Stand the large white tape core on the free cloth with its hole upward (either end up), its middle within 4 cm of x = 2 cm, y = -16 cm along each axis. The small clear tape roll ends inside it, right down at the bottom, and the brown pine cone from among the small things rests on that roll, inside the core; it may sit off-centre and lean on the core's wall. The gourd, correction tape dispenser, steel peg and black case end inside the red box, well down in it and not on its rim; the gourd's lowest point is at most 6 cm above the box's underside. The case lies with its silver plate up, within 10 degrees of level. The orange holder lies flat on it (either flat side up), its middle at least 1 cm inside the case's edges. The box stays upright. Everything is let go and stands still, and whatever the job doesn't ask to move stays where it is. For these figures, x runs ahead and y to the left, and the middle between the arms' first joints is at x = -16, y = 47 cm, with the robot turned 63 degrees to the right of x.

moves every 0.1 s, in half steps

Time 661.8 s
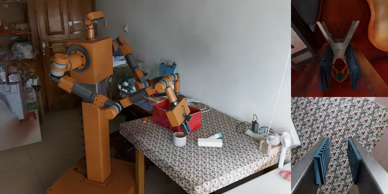C519 R554674598541590488453510412021e458647624 L554706722505600504450499587017e500661771

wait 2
L501510499
L501518499
L499518501
L499518501
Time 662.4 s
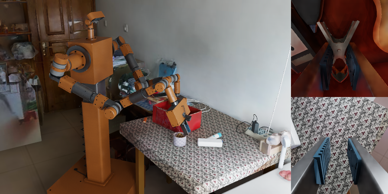C519 R554674598541590488453510412021e458647624 L554708721506600503450500587017e499662771

L500516500
L499514501
L499514501
L500512500
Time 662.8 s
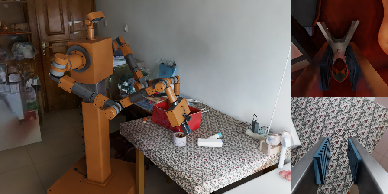C519 R554674598541590488453510412021e458647624 L554711721506600503450500587017e499663772

L500510500
L500510500
L499506501
L500500503503500500515
